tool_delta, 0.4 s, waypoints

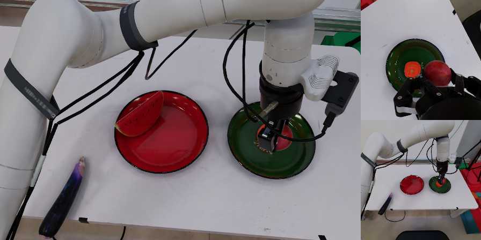R 210 653 333, 17 98 -11, -55 0 -84, 59. Camera 801, 0 87 50, 100 0 0

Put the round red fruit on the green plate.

R534456530500500500459
